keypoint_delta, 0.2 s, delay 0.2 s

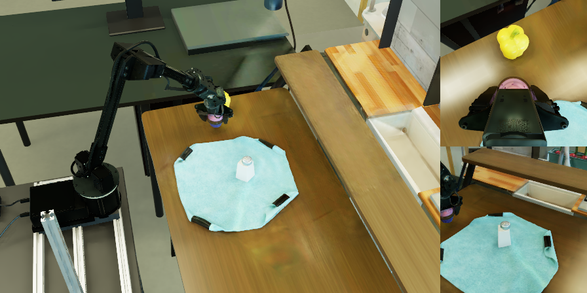R -14 980 1060, 10 91 41, 98 -1 -21, 50. Camera 1030, 0 72 70, 100 0 0

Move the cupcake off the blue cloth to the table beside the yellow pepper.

R499517500511501495489502499
